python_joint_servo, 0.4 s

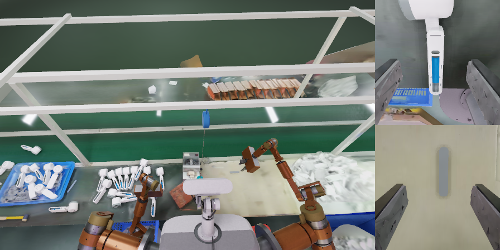R joints 165 -50 -103 -82 68 104 -60, 493 -330 99, -2 37 -93, 100 2 -1, 43. L joints 31 103 -75 -120 2 146 -36, 291 293 114, -4 0 -100, 1 -100 0, 43. Camera -113 63 1297, 65 -1 -76, -3 -100 -1
right.servo_j([2.882, -0.881, -1.802, -1.431, 1.182, 1.820, -1.043])
right.gripper.move(0.043)
left.servo_j([0.541, 1.793, -1.303, -2.092, 0.035, 2.547, -0.622])
left.gripper.move(0.043)

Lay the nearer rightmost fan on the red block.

right.servo_j([2.879, -0.896, -1.810, -1.415, 1.172, 1.799, -1.048])
right.gripper.move(0.037)
left.servo_j([0.584, 1.784, -1.294, -2.087, 0.043, 2.494, -0.621])
left.gripper.move(0.042)
